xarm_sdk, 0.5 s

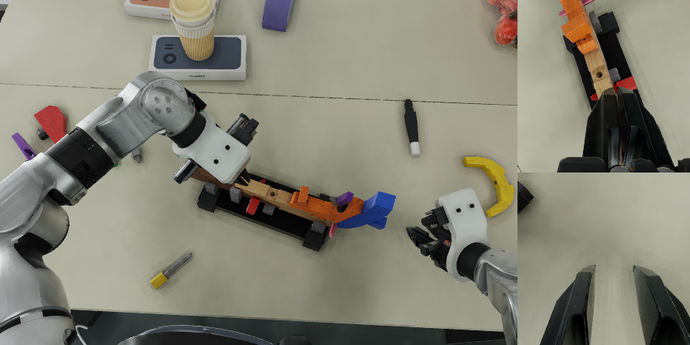R 293 -233 40, 57 41 -71, 49 -87 -11, 25. L 297 37 126, -17 -61 -78, -82 53 -23, 0. Camera 62 -18 683, 41 6 -91, 14 -99 0
right.set_servo_cartesian([293.4, -232.8, 40.2, -171.3, -44.1, 23.2])
right.set_gripper_position(257)
left.set_servo_cartesian([296.8, 36.7, 126.2, -163.2, -35.7, -132.9])
left.set_gripper_position(0)

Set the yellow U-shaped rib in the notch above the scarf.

right.set_servo_cartesian([312.5, -252.0, 43.7, -195.2, -37.2, 53.6])
right.set_gripper_position(269)
left.set_servo_cartesian([297.9, 57.1, 130.0, -176.3, -50.1, -107.4])
